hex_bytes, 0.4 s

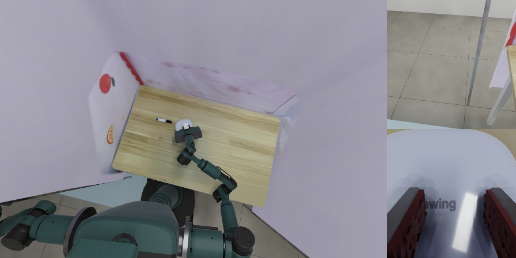R -48 1105 230, -13 83 55, 97 0 22, 29. L -674 826 127, 9 38 92, 100 -1 -9, 86. Camera 1177, 0 98 20, 100 0 0

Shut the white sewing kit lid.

79490141A80581C7F6001800800800800800800000
